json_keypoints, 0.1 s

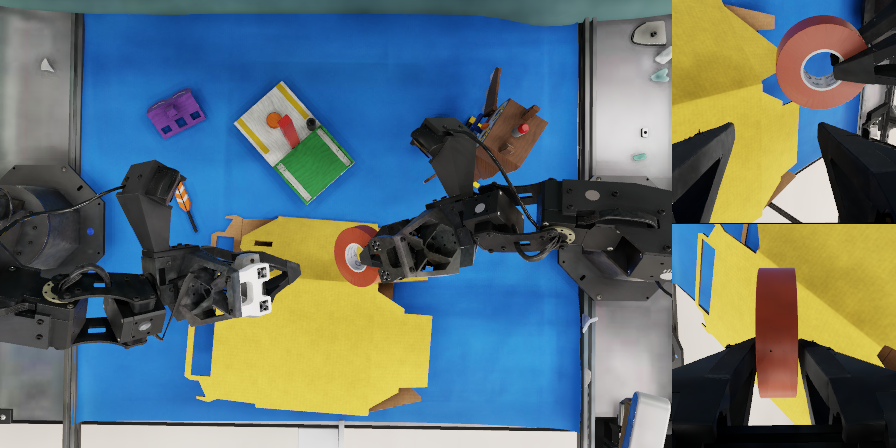R -25 -57 213, -22 65 -73, 21 -70 -69, 20. L -42 64 243, 12 -71 -70, -1 -70 71, 45. Camera 3 -3 722, 2 0 -100, 2 -100 0
{"right": {"points": [1.9, -134.6, 300.3, -29.3, -42.9, 226.8, -20.8, -70.6, 199.4]}, "left": {"points": [-56.0, 148.4, 326.6, -42.1, 40.6, 266.1, -41.3, 86.6, 219.7]}}

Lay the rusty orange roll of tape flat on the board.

{"right": {"points": [5.0, -132.7, 309.2, -23.4, -45.8, 230.8, -19.1, -59.3, 216.8]}, "left": {"points": [-65.5, 128.7, 333.5, -39.0, 25.1, 270.3, -48.3, 69.8, 225.5]}}
